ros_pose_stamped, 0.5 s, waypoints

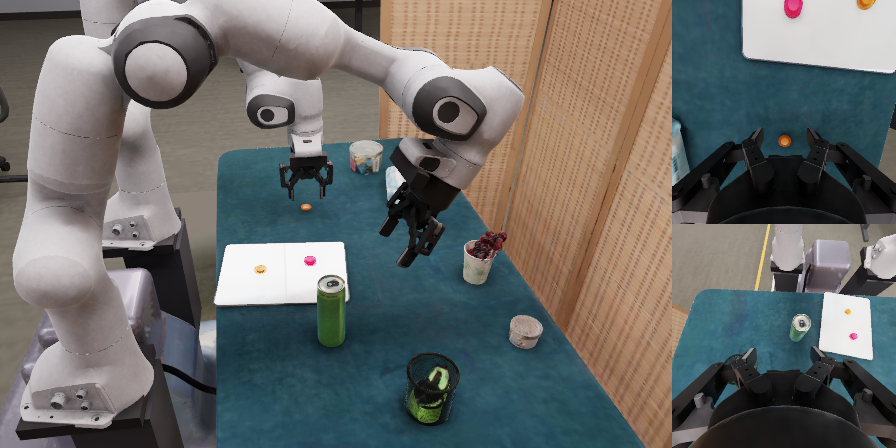R 518 -215 256, -50 -6 -86, -13 99 1, 85. L 403 272 76, 0 2 -100, -100 -1 0, 68. Camera 320 -956 831, 11 82 -57, 99 -13 0
right_pose: {position: {x: 0.5178, y: -0.2152, z: 0.2562}, orientation: {x: 0.065, y: -0.963, z: 0.014, w: 0.260}}
right_gripper: {position: 0.0849}
left_pose: {position: {x: 0.4029, y: 0.2719, z: 0.0759}, orientation: {x: -0.710, y: 0.704, z: 0.009, w: 0.006}}
left_gripper: {position: 0.0675}

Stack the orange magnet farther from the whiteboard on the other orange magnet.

right_pose: {position: {x: 0.5177, y: -0.2152, z: 0.2563}, orientation: {x: 0.065, y: -0.963, z: 0.014, w: 0.261}}
right_gripper: {position: 0.0850}
left_pose: {position: {x: 0.4023, y: 0.3239, z: 0.0231}, orientation: {x: -0.710, y: 0.704, z: -0.002, w: -0.004}}
left_gripper: {position: 0.0681}
